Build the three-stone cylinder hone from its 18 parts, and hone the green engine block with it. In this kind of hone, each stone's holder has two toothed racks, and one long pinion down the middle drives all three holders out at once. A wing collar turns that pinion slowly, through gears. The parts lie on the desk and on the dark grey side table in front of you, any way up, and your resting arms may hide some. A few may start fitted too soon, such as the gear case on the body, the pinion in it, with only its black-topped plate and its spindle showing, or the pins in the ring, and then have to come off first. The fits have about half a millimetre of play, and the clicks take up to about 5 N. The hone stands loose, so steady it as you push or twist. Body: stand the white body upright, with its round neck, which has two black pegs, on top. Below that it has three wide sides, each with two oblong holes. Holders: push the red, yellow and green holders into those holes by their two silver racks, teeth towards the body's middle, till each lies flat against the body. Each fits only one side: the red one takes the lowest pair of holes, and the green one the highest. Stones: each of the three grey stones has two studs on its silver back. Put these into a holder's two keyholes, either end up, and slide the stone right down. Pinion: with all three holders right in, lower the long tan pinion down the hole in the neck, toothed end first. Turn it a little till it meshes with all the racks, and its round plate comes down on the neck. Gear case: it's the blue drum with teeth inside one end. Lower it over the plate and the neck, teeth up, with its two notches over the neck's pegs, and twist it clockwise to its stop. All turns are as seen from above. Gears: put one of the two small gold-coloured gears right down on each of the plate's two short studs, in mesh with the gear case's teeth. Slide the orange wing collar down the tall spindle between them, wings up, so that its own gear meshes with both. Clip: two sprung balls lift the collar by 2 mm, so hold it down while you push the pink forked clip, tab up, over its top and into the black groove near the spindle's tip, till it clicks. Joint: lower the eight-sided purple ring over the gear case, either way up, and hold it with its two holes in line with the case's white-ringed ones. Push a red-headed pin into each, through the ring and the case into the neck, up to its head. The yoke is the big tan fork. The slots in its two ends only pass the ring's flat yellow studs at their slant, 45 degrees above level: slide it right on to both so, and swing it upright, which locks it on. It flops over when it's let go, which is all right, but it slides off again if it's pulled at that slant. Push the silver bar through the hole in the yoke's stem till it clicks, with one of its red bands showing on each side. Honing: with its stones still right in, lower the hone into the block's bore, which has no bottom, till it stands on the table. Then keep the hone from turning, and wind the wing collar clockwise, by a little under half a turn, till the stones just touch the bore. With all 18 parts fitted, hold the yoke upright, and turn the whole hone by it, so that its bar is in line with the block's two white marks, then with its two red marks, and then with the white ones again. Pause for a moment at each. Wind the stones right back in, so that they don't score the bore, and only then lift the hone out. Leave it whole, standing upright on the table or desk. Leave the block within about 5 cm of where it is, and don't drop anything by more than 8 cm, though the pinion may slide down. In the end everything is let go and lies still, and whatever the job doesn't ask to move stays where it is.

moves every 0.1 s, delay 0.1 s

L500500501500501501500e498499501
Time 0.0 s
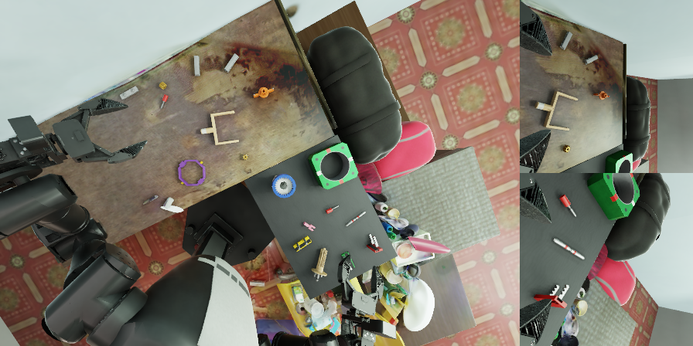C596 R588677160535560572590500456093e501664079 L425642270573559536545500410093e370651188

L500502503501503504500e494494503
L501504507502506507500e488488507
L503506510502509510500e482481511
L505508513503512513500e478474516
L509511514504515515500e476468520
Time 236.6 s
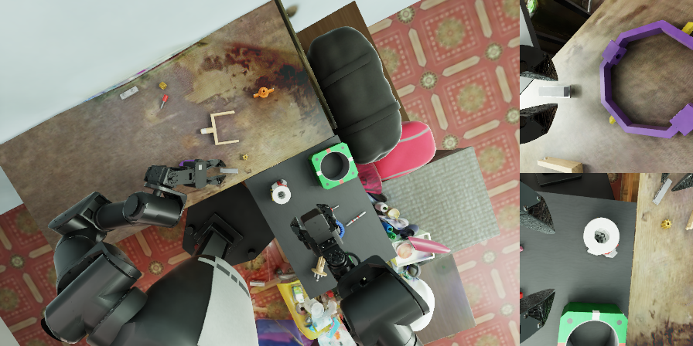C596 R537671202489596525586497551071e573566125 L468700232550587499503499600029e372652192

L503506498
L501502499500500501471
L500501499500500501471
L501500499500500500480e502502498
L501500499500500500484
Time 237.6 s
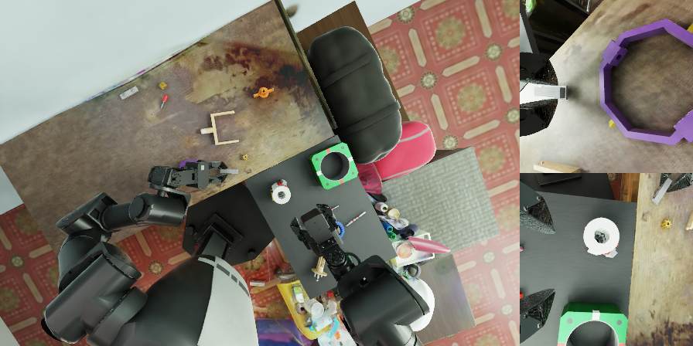C596 R537671202489596525586497551071e573566125 L469701231549587499503500600017e374654191

L501489501
L500487499
L501485500
L502491500
L502496501
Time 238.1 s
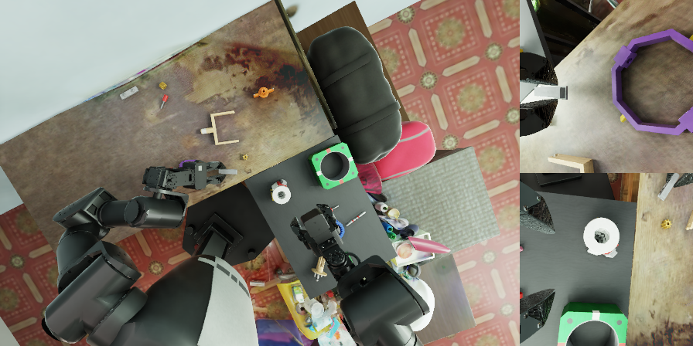C596 R537671202489596525586497551071e573566125 L469695231549587499503499600017e374653196

hold
hold
hold
hold
R494500503499497500506 L501500499503503500490
R489500506499493500506 L503500498505505500490
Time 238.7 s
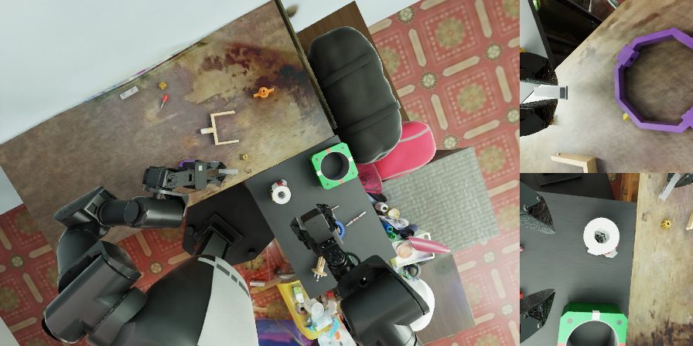C596 R536671202488596524586497552072e573566125 L469694232550587500504498600017e374653197

R490499508500493500505 L502500497505505500490
R489500507500494501500 L502500497505506501490
R487501508500493501500 L503501497506506501490
R486501509500492500500 L504500497507507500490e497498495
R488500508500493500500 L503500496505506500490e497499492
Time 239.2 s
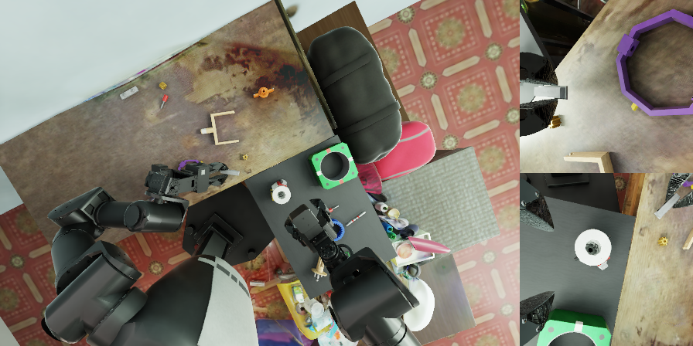C596 R531671205485597521578498562077e571566130 L471694231549587504514487598017e371651197

R487501508500493501500 L502502495504505501490
R487503509500493501500 L503501496505506501490
R486504508499493501500 L503500496506507500490
R486503508499493500500 L503500497506506500490e495497494
R489502507500494500500 L501501497505504501490
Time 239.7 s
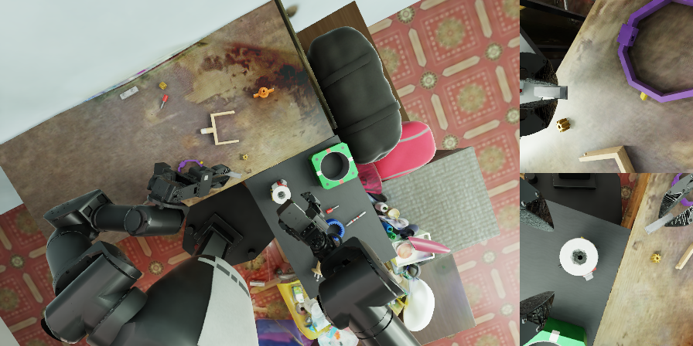C596 R525672208482597518569499572077e569566137 L473693230550586508525477594017e369649196

R490506506500495501500 L503501495506506501490
R491509506500495501500 L505500495509509501490
R491510505500495500500 L505501495508509501490e494495497
R495506503 L506501493509511501490e493494496
R498503501 L506502493512513501490
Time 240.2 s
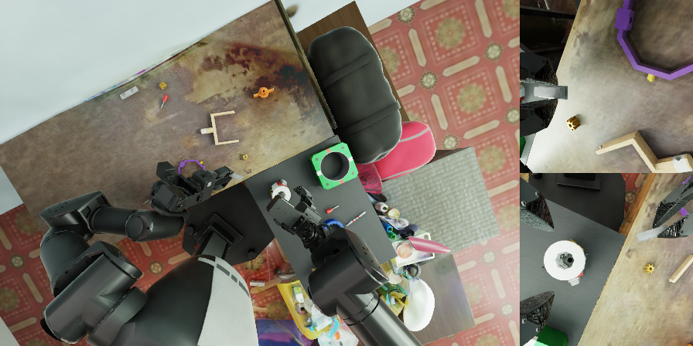C596 R520675211480597517562499578077e567567141 L475693229550585514537464586017e367646197

L506501493513514501490
L506502492512514501490
L506502493513514501490
L506502493513513502490
L506502492513513502490e497494505
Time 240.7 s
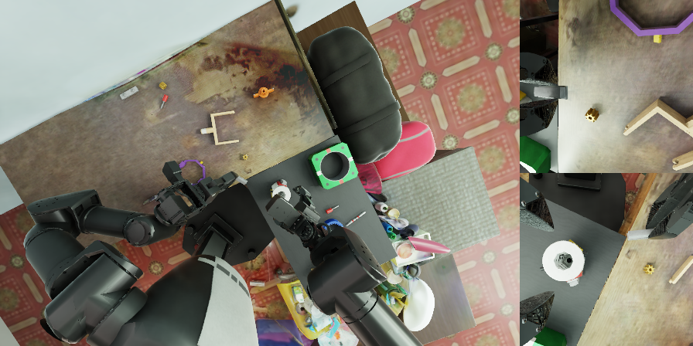C596 R520675211480597516562499578077e567567142 L479692226554581522556446563017e363641201

L507501492513514501490e496493504
L506502492513514501490
L506502493513514502490
L506502493513514502490
L508501494513513501490
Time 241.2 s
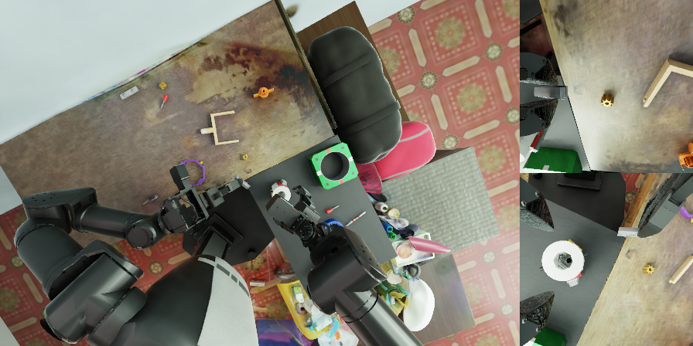C596 R520675211480597516562499578077e567568142 L483692223559576527569435532017e362637205

L507501494513513501490
L508501494513514501490
L507501494513514501490
L507501494514514501490
L507501494514514501490
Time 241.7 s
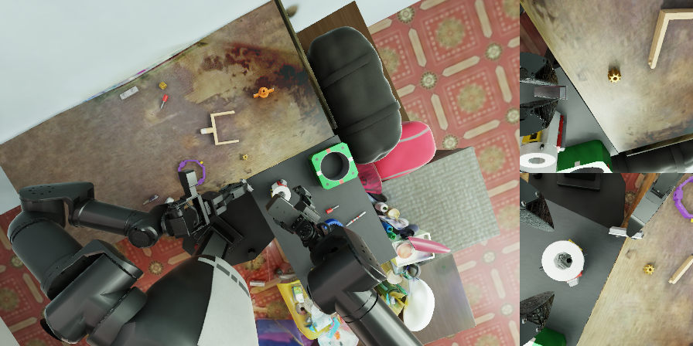C596 R520675211480597516562499578077e567568142 L487691221565569530573432498017e362634210

L508501494513513501490
L508500495513513501490
L508500495513514501490
L507500495514514501490
L507500495514513501490
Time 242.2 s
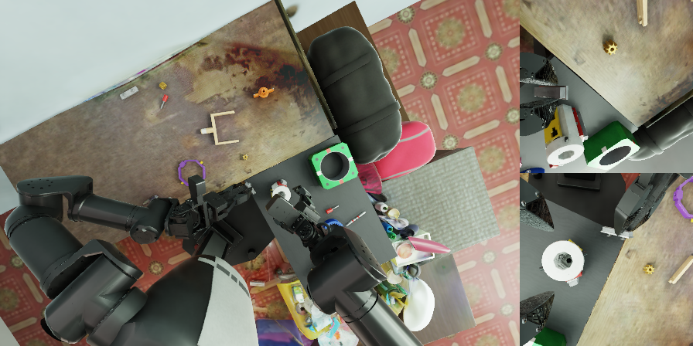C596 R520675211480597516562499578077e567568142 L491691218572563530569438463017e363632215

L508501494513513501490
L508500495513514501490
L508500496514514501490
L508499496514513501490
L508500494513513501490
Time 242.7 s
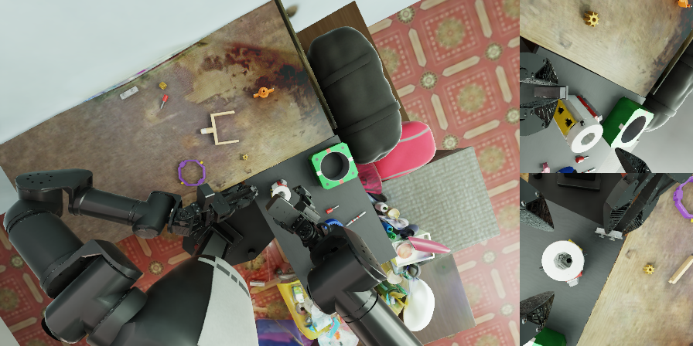C596 R520675211480597516562499578077e567568142 L495690215578557526557452433017e364631219

L508499494513514501490
L507500495514514501490
L507500496513513501490
L504501497507507501490
L505499498507507500490
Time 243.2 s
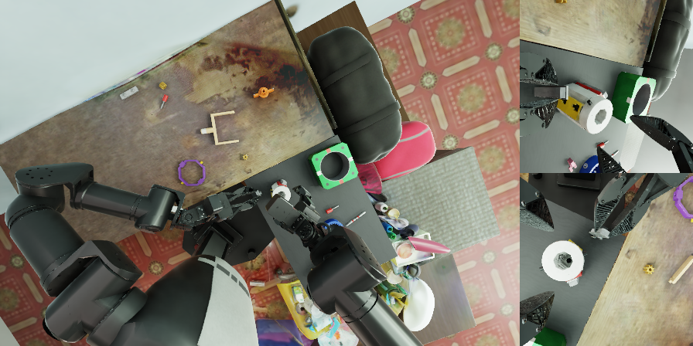C596 R520675211480597516562499578077e567568142 L499690212583553520540471413017e366630223

L506500496510509500490
L505500498509508501490
L504500497507507501490
L505498497507507500490
L505500496506507500490
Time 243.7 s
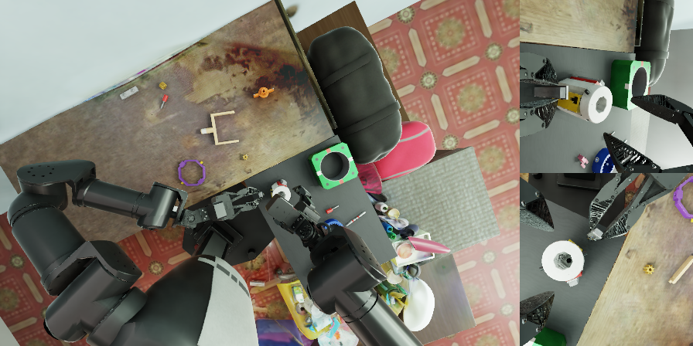C596 R520675211480597516562499578077e567568142 L502690211585550517528484405017e368630224

L504500497505506500490
L504500499504504500490
L504501499503503500490
L504501499502503500490
L503501499502503501490
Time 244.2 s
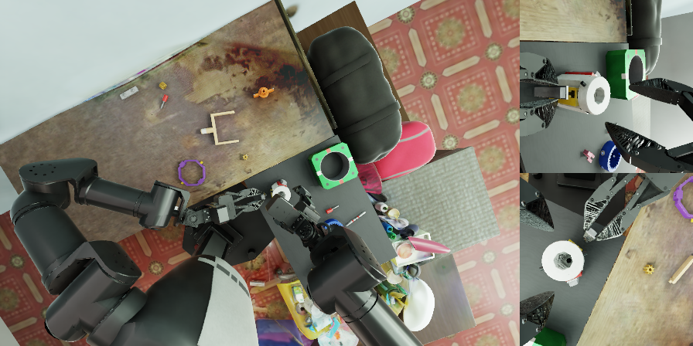C596 R520675211480597516562499578077e567568142 L504689210586549513519492402017e369631225

L503500500502502500490
L504499499502502499490
L503500498502502500490
L502500499
L503499499
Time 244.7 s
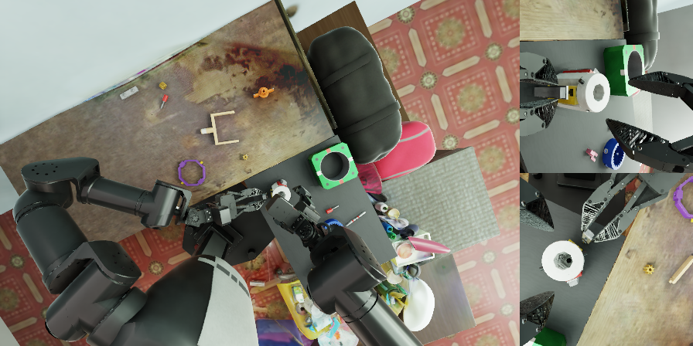C596 R520675211480597516562499578077e567568142 L505690210586549512516496401017e370632225

L504500499
L503500500
L503501500
L503501500
L503501500
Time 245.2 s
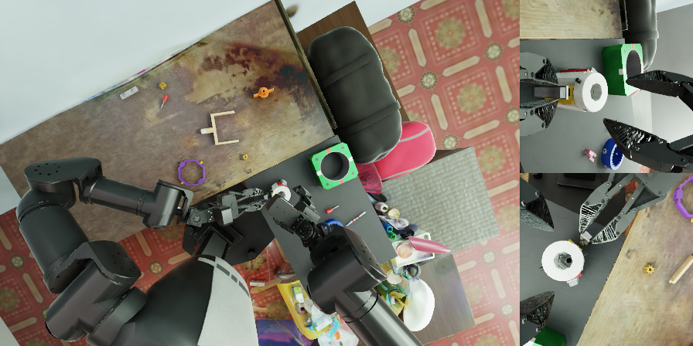C596 R520675211480597516562499578077e567568142 L506689210586549512516496401017e371633225

L502501500
hold
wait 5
R498508502
R497516503500501500500
R497519502
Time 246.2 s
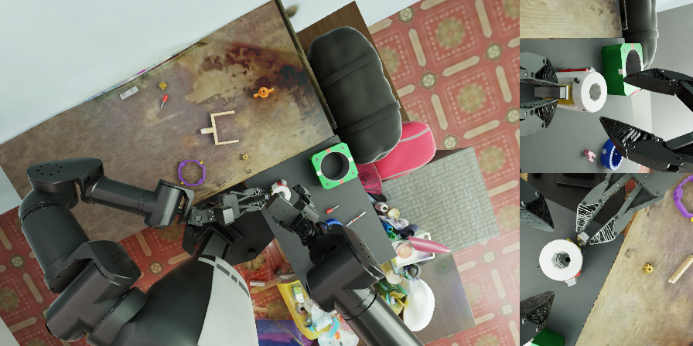C596 R520677212480597517562499578077e567569143 L507690210586549512516496401017e371634225

R497517501
R497514502
R499507501
R499505501
R499506501
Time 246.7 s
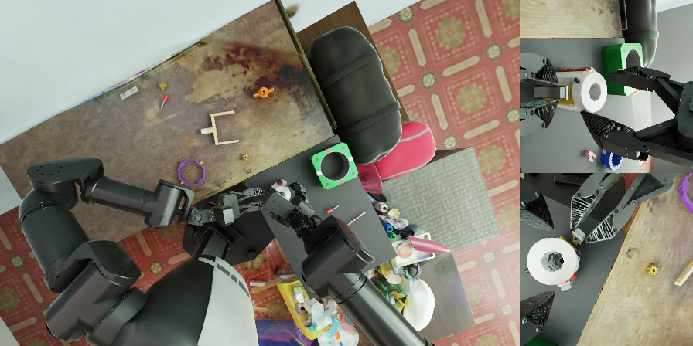C596 R518684212480597516563500578077e566573146 L507690210586549512516496401017e371634225

R499507501
R499507501
R500504501
R500502500499500500460
R501500500500500500460e502505499
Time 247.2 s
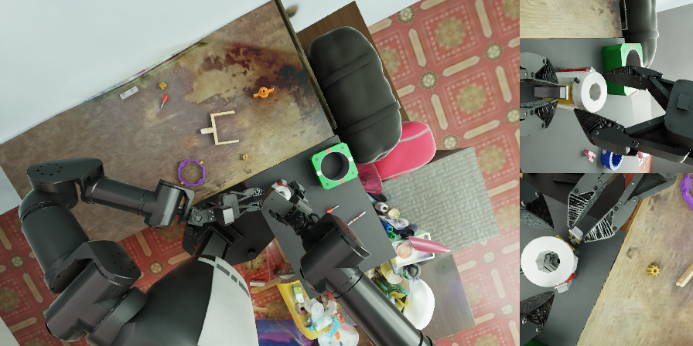C596 R518686213480597516563500578074e566575147 L507690210586549512516496401017e371634225

R501500500500500500460e503505498
R500501499500500500460
R500501499500500500460
R500501499500500500460
hold
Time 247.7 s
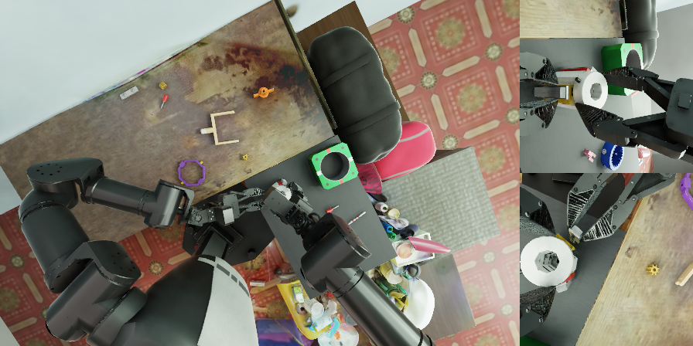C596 R518686213480597517563500578063e566575147 L507690210586549512516496401017e371634225

R500502499
R500503499
R500505499
R500506499
R501506498
R501506498
R501506498
R500506498
R500506498
R501506498
R501506498
R500506498
R500506498
R501506498
R501506498
R500506498
R500506498
R501506498
R501506498 L502501501502499500490
R500506498 L504501502504497501490
R500506498 L504501501502497500490
R501506498 L505498500
R501506498 L502501501
R500506498 L501501501
